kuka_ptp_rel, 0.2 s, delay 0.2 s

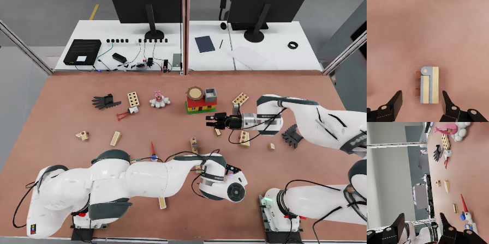R joints -2 -1 27 -149 112 113 -55, 387 -121 276, 10 98 -16, -11 -15 -98, 57. L joints -79 51 -8 -80 27 132 -81, 116 -218 57, 25 -8 -97, -36 -93 -2, 63. Camera 1 -1 1046, 44 1 -90, 1 -100 -1

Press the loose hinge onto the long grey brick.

R: GRIP(57.7)
L: PTP_REL {A1 -0.10, A2 0.65, A3 0.22, A4 0.43, A5 -0.09, A6 0.27, A7 0.06}
L: GRIP(63.3)
